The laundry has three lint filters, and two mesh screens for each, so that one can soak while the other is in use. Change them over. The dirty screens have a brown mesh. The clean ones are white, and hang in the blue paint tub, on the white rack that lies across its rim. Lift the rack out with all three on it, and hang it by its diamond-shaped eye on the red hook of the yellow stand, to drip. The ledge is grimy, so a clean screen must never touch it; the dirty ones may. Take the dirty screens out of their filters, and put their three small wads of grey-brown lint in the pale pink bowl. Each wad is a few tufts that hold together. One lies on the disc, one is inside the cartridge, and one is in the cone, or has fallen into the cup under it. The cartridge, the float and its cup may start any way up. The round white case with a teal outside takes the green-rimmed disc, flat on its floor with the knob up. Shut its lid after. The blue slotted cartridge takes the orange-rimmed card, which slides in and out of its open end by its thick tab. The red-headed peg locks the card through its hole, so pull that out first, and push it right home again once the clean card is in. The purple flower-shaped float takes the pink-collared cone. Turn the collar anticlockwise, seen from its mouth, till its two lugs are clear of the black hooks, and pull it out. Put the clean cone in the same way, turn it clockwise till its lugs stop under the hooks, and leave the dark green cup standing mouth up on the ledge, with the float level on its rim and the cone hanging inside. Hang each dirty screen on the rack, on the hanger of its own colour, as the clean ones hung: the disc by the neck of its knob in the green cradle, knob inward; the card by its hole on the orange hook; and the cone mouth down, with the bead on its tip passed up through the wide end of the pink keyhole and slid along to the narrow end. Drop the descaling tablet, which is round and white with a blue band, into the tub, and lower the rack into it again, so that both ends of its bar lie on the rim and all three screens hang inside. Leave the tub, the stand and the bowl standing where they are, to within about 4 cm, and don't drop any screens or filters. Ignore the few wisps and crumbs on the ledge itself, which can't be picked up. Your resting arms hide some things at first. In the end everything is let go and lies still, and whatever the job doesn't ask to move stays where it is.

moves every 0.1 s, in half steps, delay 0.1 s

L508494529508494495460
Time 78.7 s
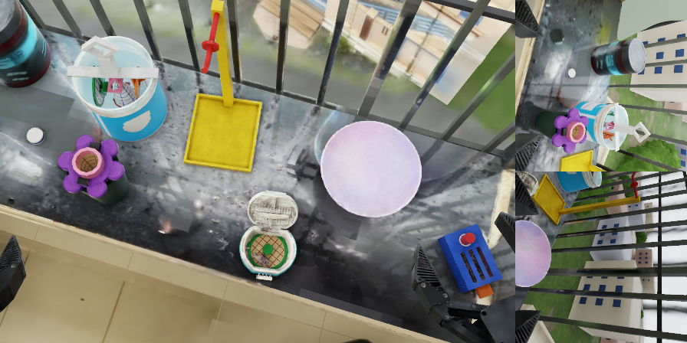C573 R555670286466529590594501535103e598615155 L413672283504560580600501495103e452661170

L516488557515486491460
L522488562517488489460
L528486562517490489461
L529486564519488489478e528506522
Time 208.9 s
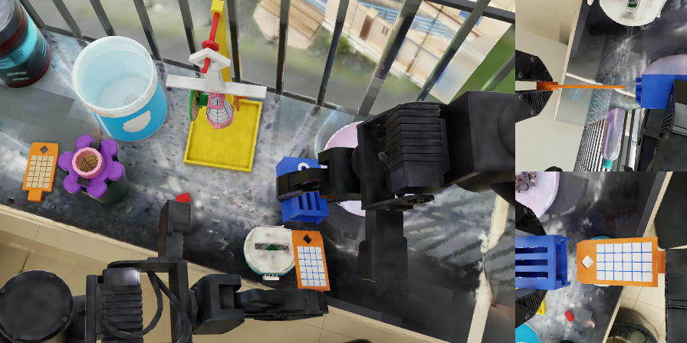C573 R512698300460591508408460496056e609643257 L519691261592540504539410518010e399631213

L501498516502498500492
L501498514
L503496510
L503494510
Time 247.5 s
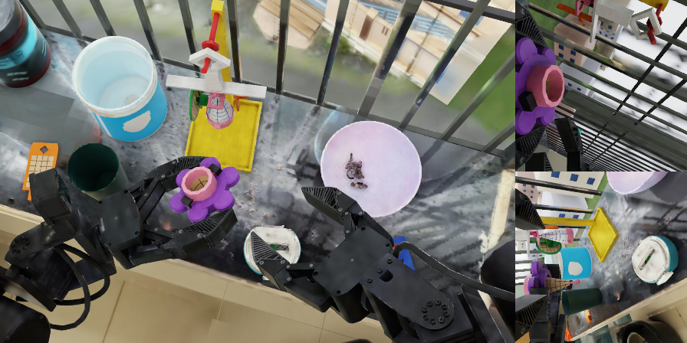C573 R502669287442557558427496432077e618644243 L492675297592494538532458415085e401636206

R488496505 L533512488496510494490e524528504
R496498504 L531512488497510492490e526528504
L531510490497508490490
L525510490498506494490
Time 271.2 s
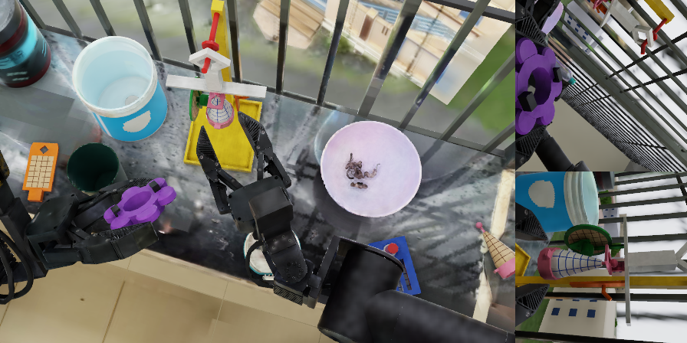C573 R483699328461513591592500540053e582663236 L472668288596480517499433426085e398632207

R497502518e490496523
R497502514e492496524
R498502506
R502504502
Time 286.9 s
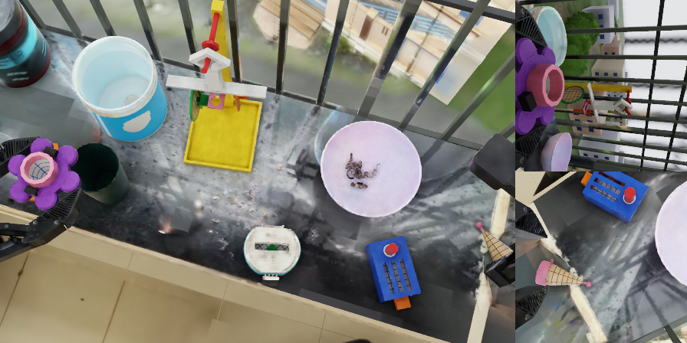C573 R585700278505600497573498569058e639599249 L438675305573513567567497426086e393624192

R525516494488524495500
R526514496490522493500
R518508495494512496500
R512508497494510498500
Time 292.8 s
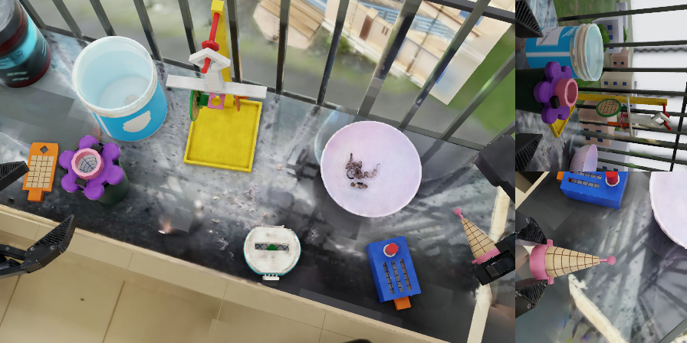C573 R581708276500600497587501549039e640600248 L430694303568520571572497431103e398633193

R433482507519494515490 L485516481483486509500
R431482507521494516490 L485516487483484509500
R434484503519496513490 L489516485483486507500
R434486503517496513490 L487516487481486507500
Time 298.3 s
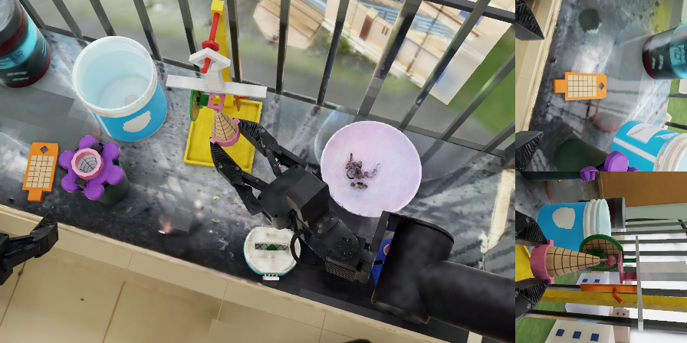C573 R484702325435516574575497566039e596656245 L409713297502580560600501495092e389614189

R502488498 L504524532502498498460
R502486500 L500528528500500498471
R500488500 L503522520500500498481
R502488502 L499506512502500500491
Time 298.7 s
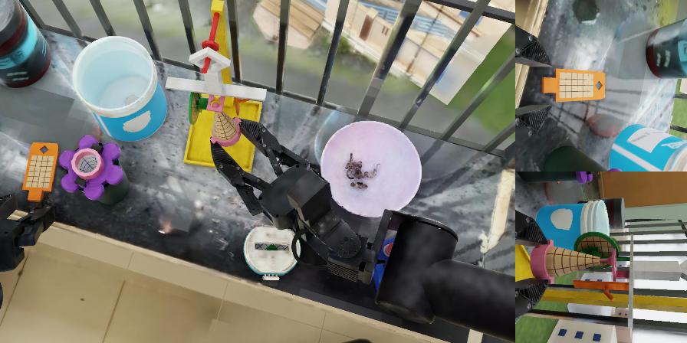C573 R485700324435517574575497567039e598655245 L409719303503580560600500495044e392622193

R502484502 L498500504
R501486510502500502490
R499494518504500504490
R499502516504502504490
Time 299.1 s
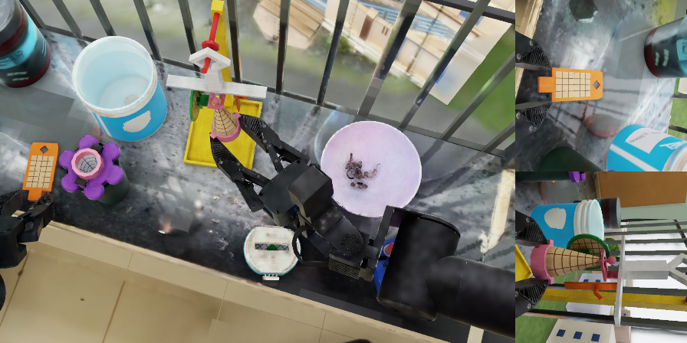C573 R485697326435516574575498567039e599655246 L410720303503580561600500495039e392623193

R499502514
R499502512504500502490
R499500514506500504490
R499502512
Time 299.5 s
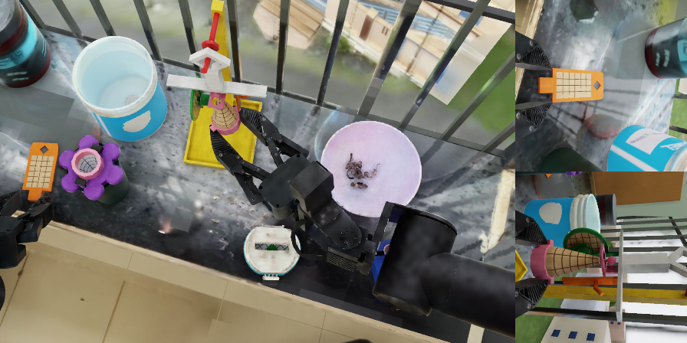C573 R485697328435512575575498566039e596656246 L409720303503580561600500495039e392623193

R500504506
R500504502
hold
hold
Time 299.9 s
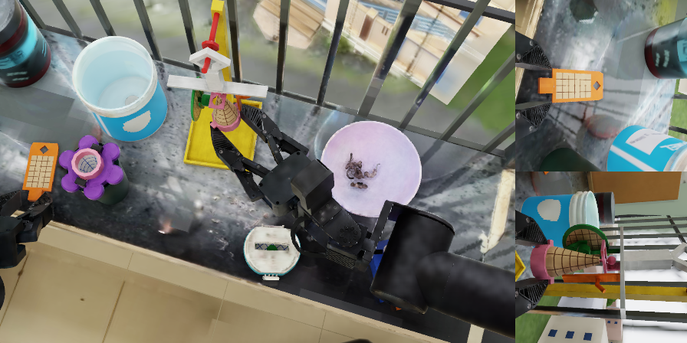C573 R485698330435511575575498566039e595656246 L409720303503580561600500495039e392623193

hold
hold
R498500500502500500514 L500498500500500500462
R500500500500500500513 L500500500500500500462
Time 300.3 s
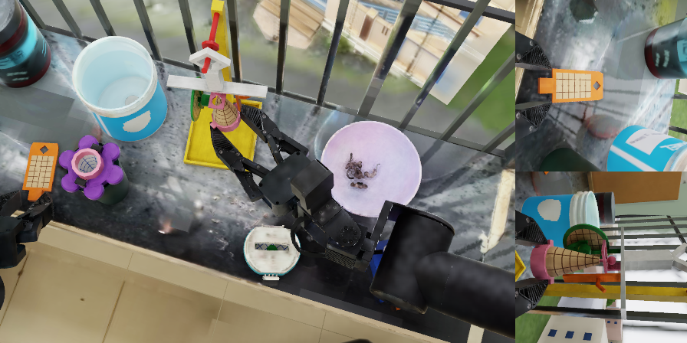C573 R484698330435511575575498566040e595656246 L409720303503580561600500495034e392623193

R500502500500500500512 L500500500500500500471
R500500500500500500505 L502500500500500500482
L502500500500500500482
L502500500500500500482
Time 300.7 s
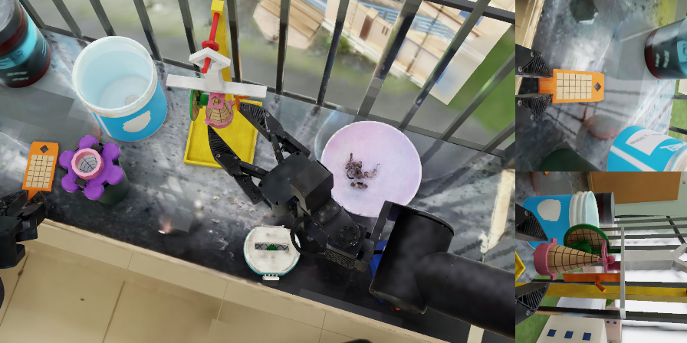C573 R484698330435511575575498566051e595656246 L409720303503580561600500495019e392623193

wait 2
R515502483 L500470500
R531504466 L500440498502500500490
R540504451498498500500 L488420495516500503490
R536498446 L483424483524502506490
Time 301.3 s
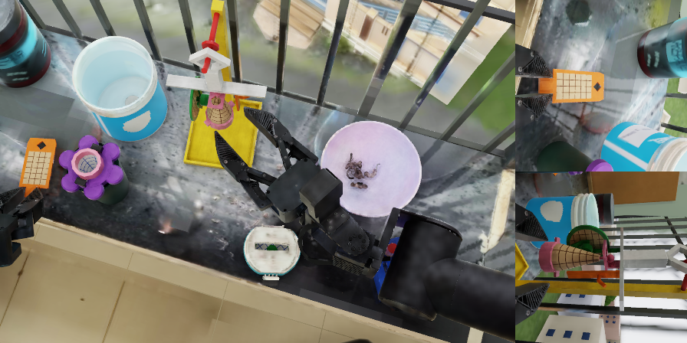C573 R488697326435510575575498566051e598655244 L409712304503578563600500496019e390618192

R532494452496498502500 L487452461518504505490
R507476452485494509500 L503448462524508506490
R486456451475490514500 L519436463530512504490
R469442452471488516500 L539444459530518500490
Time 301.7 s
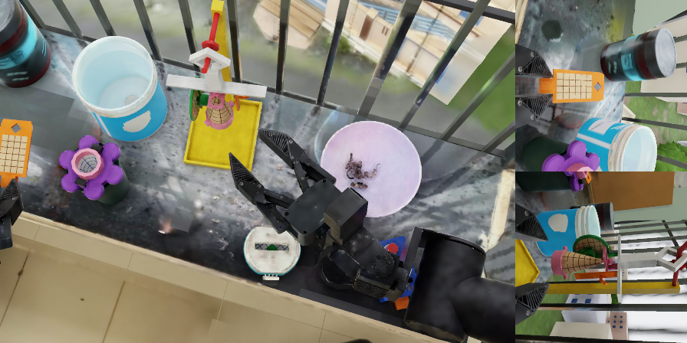C573 R492694317432513572573506568051e607652241 L409696302503562578600504493019e386604186

R469444456471488516500e527486492 L549450463528520498490
R472450466475488516500e519490493 L556462472524520496490
R480458474475492516500 L559466482523522494490
R489472485483494509500 L541480489516514495490
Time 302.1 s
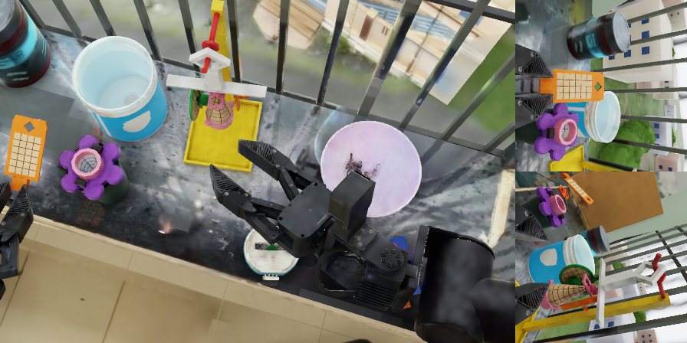C573 R485684309425519563566528570051e612649241 L419684297516544589598506479019e386597185

R487472485483494511500 L542484495516514495490
R485472487479494513500 L558478498521520491490
R487474489483494511500 L548484499515516493490
R486476493483494511500 L548492503515514493490
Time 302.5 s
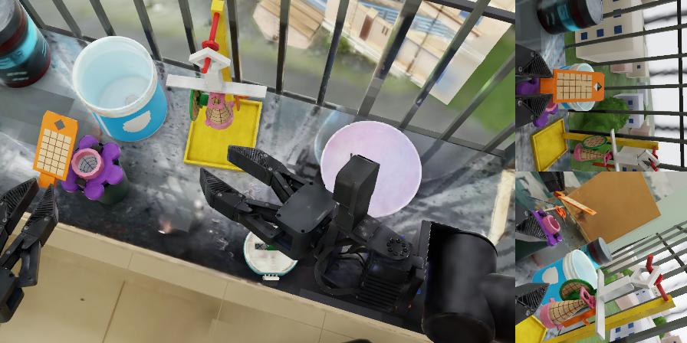C573 R482679305420521557560543568051e613648242 L430678297529530591595505468019e387603183

R482478493479492511500 L564490509519520489490
R484476495485494509500 L553490510515516489490
R486476499485494511500 L551496518515516489490
R482482495481492511500 L559500520517518489490e535586492
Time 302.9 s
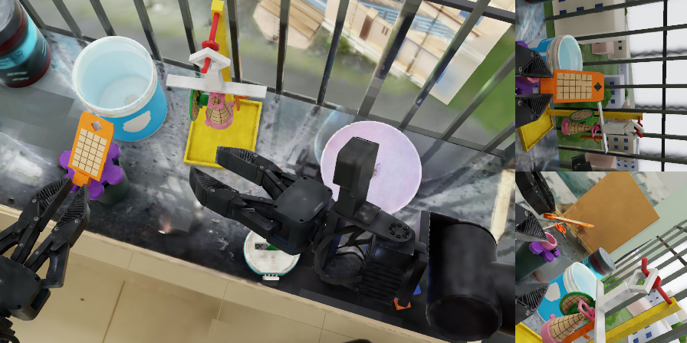C573 R479675304416522550553556564051e613647243 L442677297543519589590503456019e389613183

R484480499483494509500 L557504522515516487490e538588495
R490484501492498505500 L543510519509512489490
R496492502 L535514517507510490490
L527508518507508492490
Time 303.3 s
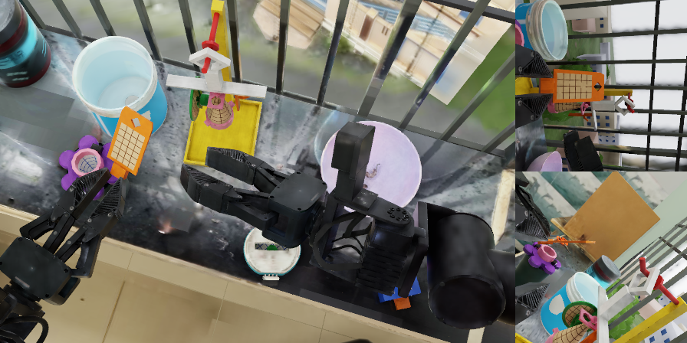C573 R477673303414523545548564560051e613647245 L453678301554508584584500446019e396628183

L523510514504506494490
L517506511504504496490
L515506509502504496490
L512504507
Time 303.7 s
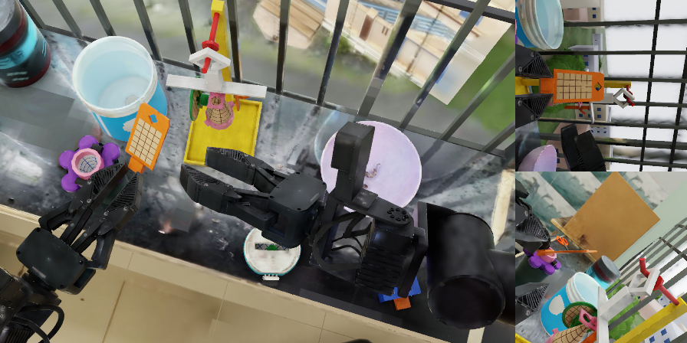C573 R477672303414523545548564560051e613647245 L457680303558503582582499442019e400635185

L510504507502502498490
L510506505502504498490
L510506505502504496490
L508504505
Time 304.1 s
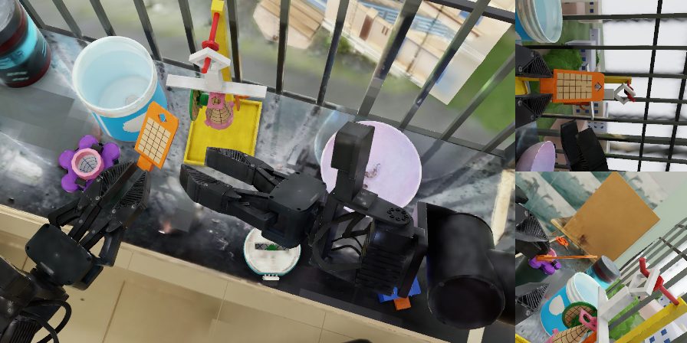C573 R477672303414523545548564560051e613647245 L460681304560501580580498440019e402637186

L504502504
hold
hold
hold
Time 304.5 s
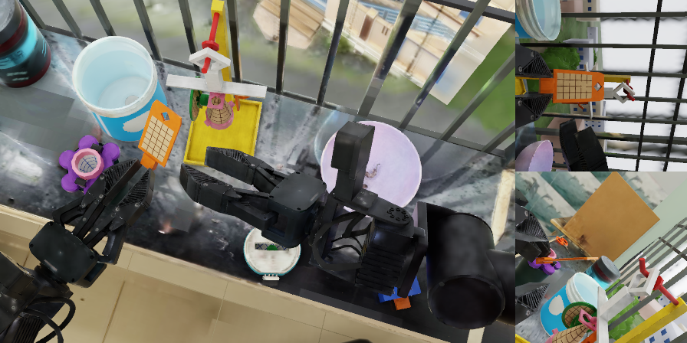C573 R477672303414523545548564560051e612647245 L461681304560500580580497440019e403639186

hold
R483504507502500500468
R471506512502502498468
R469508512504502496475
R473506508504500498491
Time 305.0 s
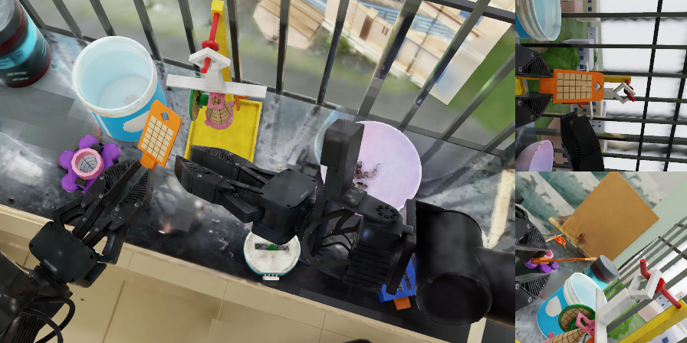C573 R473673305414522546549563560025e610649246 L460681305560500580580497440019e403639186

R482508505
R486506505
R488506505
R486506505
